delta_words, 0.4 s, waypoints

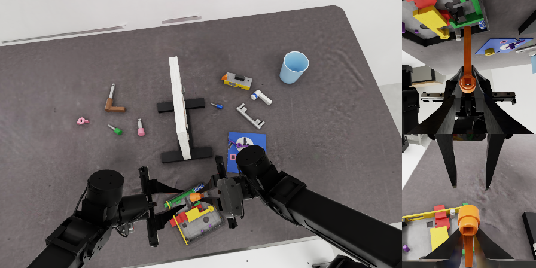R -11 663 82, -86 49 -10, -19 -12 97, 10. L -57 622 70, 83 51 23, -19 -13 97, 29. Camera 747, -1 94 35, 100 1 0

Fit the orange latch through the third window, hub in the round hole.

R right 30 up 59 away 6 tipnear 3 cw 2 tipright 1 close 10 L left 30 near 13 tipaway 22 cw 13 tipleft 9 close 1
